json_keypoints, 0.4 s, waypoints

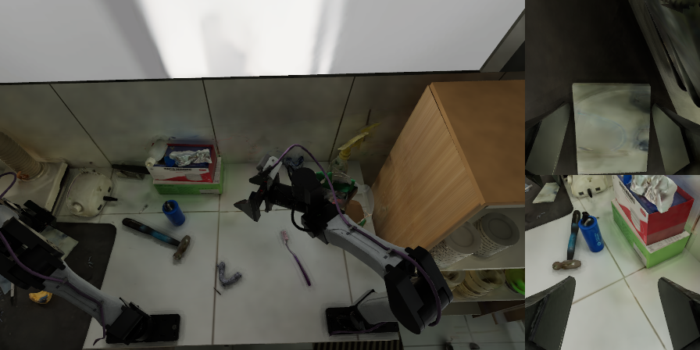R 312 9 228, 42 89 -16, 89 -44 -12, 87. L 285 689 19, 21 31 -93, 84 -55 0, 87. Camera -91 -28 991, 51 -1 -86, -4 -100 0
{"right": {"points": [261.6, -98.6, 247.0, 264.6, 32.2, 234.6, 359.5, -14.8, 221.3]}, "left": {"points": [260.3, 651.2, 130.3, 329.7, 659.5, 19.1, 240.3, 717.9, 18.9]}}

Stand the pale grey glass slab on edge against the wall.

{"right": {"points": [259.9, -111.9, 257.3, 264.2, 18.7, 244.1, 358.9, -29.3, 231.9]}, "left": {"points": [260.8, 652.9, 130.9, 329.7, 659.5, 19.3, 240.3, 717.9, 18.7]}}
